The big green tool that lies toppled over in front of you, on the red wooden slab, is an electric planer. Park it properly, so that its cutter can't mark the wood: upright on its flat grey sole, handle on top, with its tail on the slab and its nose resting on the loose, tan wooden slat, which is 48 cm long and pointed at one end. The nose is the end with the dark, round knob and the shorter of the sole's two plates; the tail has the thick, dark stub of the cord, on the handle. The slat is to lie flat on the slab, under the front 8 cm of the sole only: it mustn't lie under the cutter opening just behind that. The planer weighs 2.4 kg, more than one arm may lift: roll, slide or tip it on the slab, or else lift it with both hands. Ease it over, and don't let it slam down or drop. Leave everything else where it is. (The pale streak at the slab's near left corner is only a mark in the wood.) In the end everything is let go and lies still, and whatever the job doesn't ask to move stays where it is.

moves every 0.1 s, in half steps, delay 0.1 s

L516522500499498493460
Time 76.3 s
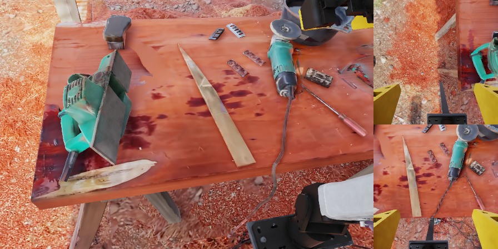C554 R576566359493587549599499517093 L401569324488589544598504518093

L530546500498496483460
L546564500498496474479
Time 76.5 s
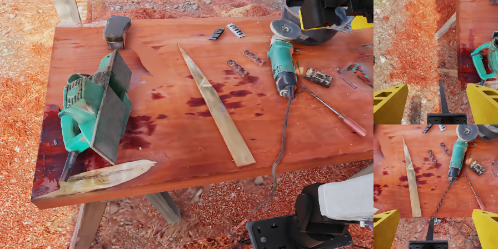C554 R576566359493587549599499517093 L401572324489590542598503518064

L556558501505494471500
L561548506510494469500
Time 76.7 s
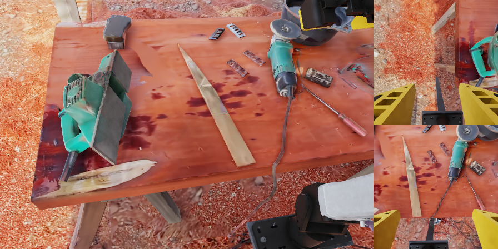C554 R576566359493587549599499517093 L404580323494592538598498520053

L563546509510492465500
L564548512511492463500
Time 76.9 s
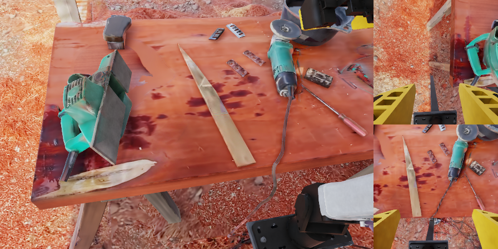C554 R576566359493587549599499517093 L408586323500593537597492521053

L561546513509492462500
L563546514510492460500
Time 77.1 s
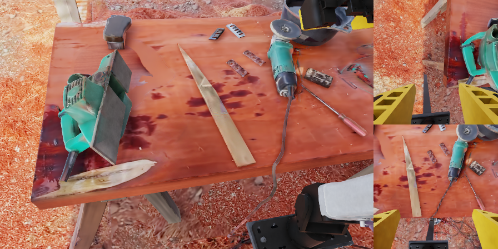C554 R576566359493587549599499517093 L412592323507593536596484524053

L564544516510490460500
L559536516509492462500
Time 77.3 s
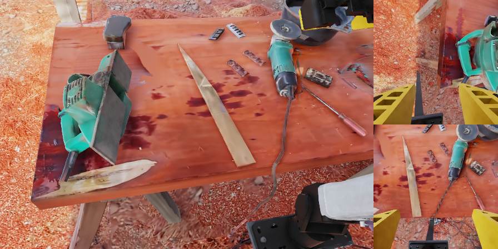C554 R576566359493587549599499517093 L416598323514592536593476527053

L560534519510492460500
L564536521509492457500
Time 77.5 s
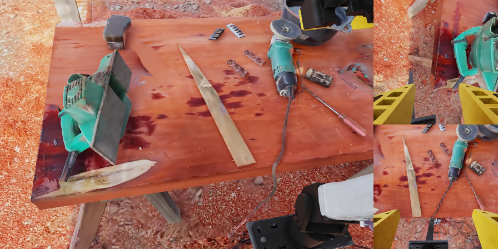C554 R576566359493587549599499517093 L420603323521591535590468529053

L557528517509494462500
L558528518508494459500
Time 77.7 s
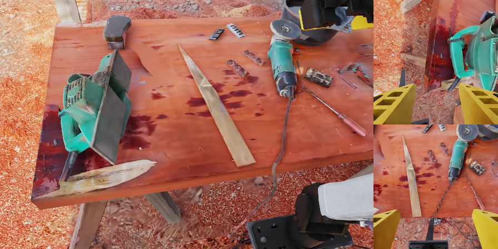C554 R576566359493587549599499517093 L424608323528589535586461532053

L560532523509492455500
L567542523506492447500
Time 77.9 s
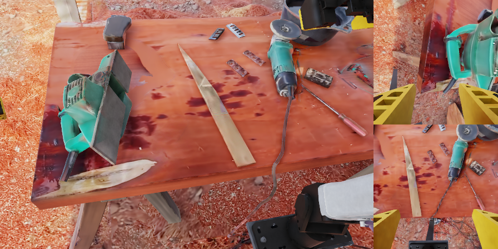C554 R576566359493587549599499517093 L427611324534587537582454534053

L568544525504492443500
L552522526505494457500
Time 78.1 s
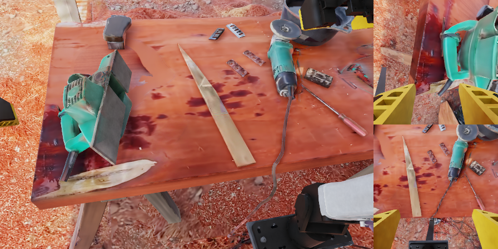C554 R576566359493587549599499517093 L431617324542583537575445537053

L548512528507494458500
L547506527508496459500
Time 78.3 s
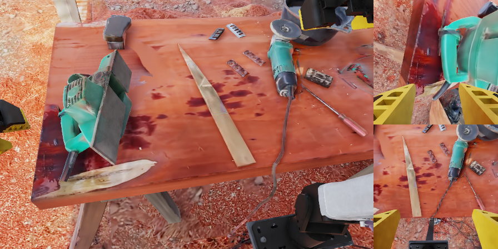C554 R576566359493587549599499517093 L434621326549579538568438540053

L545514522504496459500
L542512518501498469500
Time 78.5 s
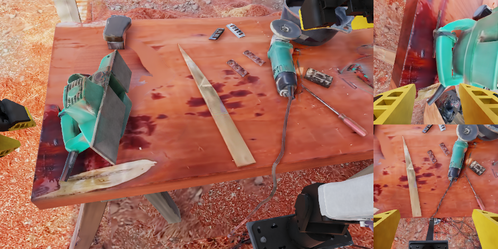C554 R576566359493587549599499517093 L437623327554574540562433541053

L537504520505500478500
L533500518506502485500
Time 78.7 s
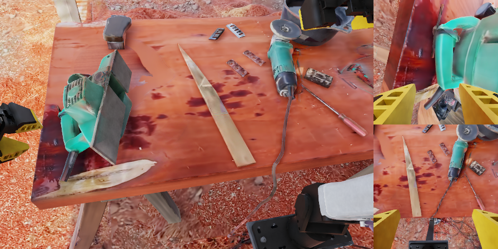C554 R576566359493587549599499517093 L439625328558571540558430542053

L529502513505502487500
L527502510502502488500
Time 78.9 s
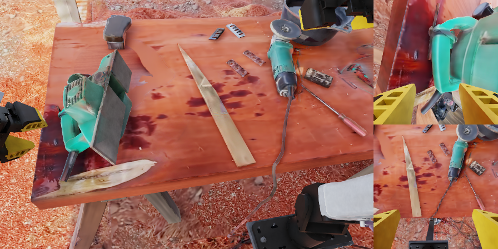C554 R576566359493587549599499517093 L441625330559570541556428541053

L526504507501502489500
L526504507501504489500
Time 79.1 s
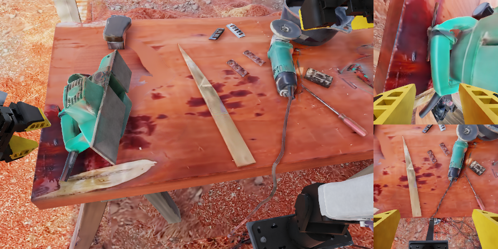C554 R576566359493587549599499517093 L442626330559569541555428541053

L522504505500504491500
L517500502500504491500
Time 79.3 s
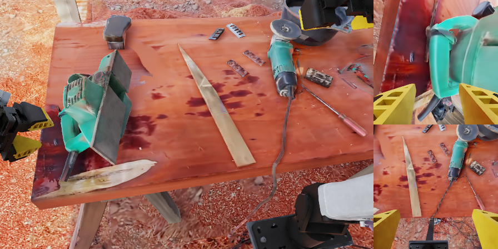C554 R576566359493587549599499517093 L443627331560569541555427541053

L514498499502502492500
L514496496501504494500
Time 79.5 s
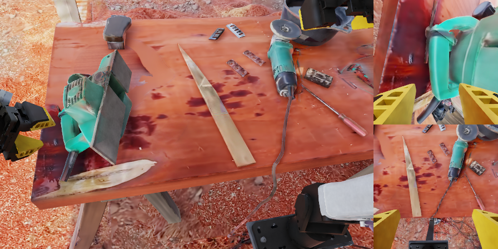C554 R576566359493587549599499517093 L443627332560568542555427541053

L514496496499504493500
L513494498501504494500
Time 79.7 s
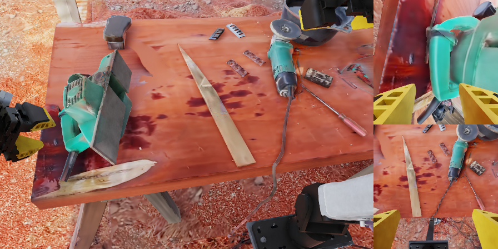C554 R576566359493587549599499517093 L443628332560568542554427541053

L511494497501504494500
L508496498
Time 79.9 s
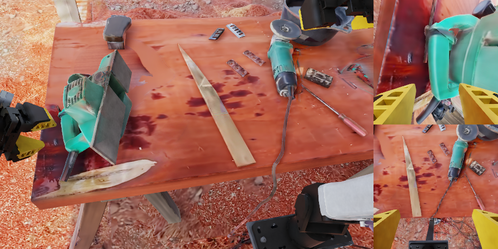C554 R576566359493587549599499517093 L444627331561567541554426540053

L505498498
hold
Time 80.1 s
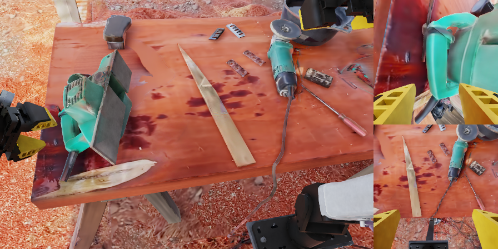C554 R576566359493587549599499517093 L445627331562566541553425540053

hold
hold
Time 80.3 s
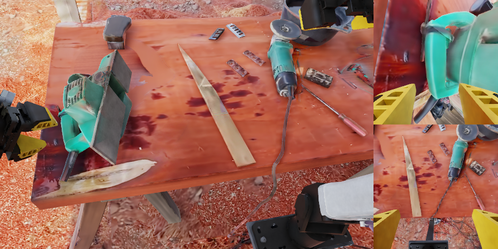C554 R576566359493587549599499517093 L445627331563566541553425539053

hold
L512514504
L525524509
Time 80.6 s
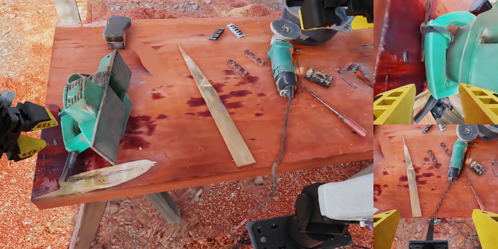C554 R576566359493587549599499517093 L445627331563566541553425539053

L533534515
L528534524
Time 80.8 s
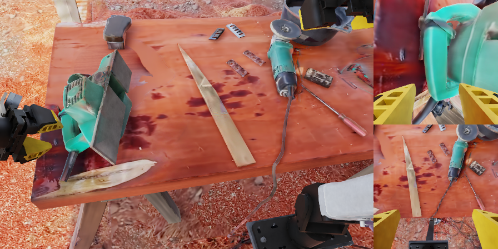C554 R576566359493587549599499517093 L449629331565566539553425539053

L517528532504492505500
L511522533506492506500
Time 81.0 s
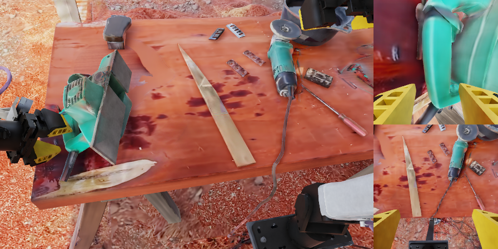C554 R576566359493587549599499517093 L452632331566566537553425540053

L506508531506490506500
L503498529506490506500
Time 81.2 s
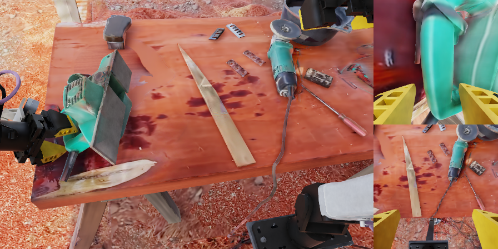C554 R576566359493587549599499517093 L454634333566565538552425539053

L505486525513490505500
L507478524518488505500
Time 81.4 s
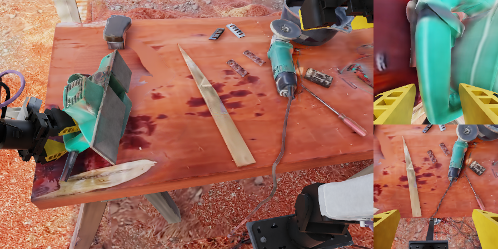C554 R576566359493587549599499517093 L455634334565565539552424539053

L511470522526486498500
L514458528535486494500
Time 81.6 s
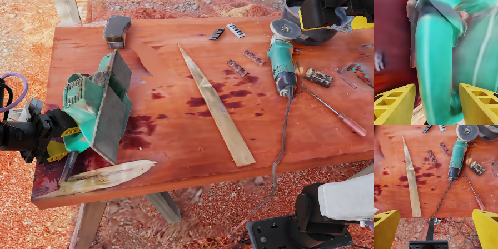C554 R576566359493587549599499517093 L456635333564565540552424540053

L516448534544488485500
L517444536547490480500
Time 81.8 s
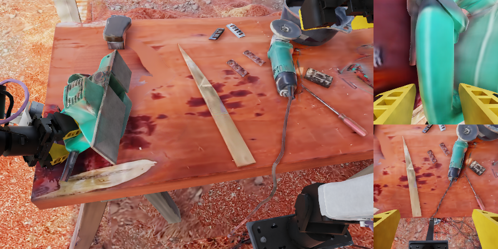C554 R576566359493587549599499517093 L457635333564563545549422539053

L519442536548494478500
L519444536547498476500
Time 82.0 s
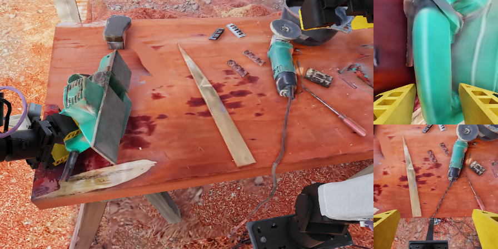C554 R576566359493587549599499517093 L457634334564557551545418535052

L518446535540500481500
L514446533533502486500
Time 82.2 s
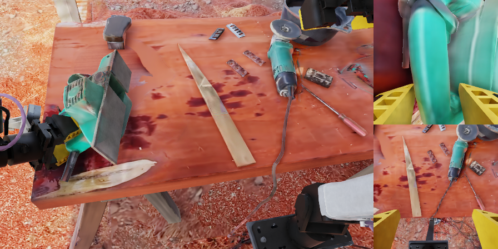C554 R576566359493587549599499517093 L458634334566551555540414531052

L512446529529504493500
L512446529528504495500
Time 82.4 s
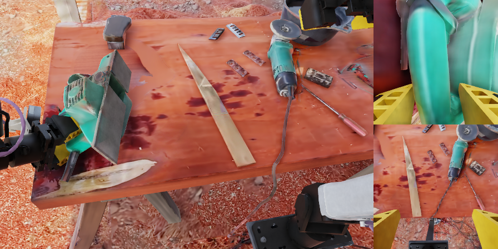C554 R576566359493587549599499517093 L458634334567549557538413531052

L512446529527504496500
L512446529527504496500
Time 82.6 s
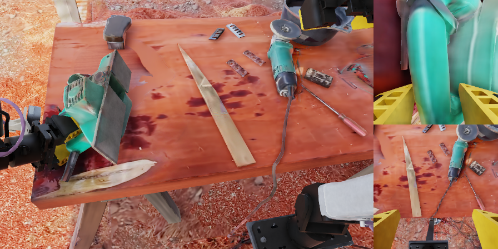C554 R576566359493587549599499517093 L458634334567549557538413531052

L512446529529504497500
L510448528529504497500
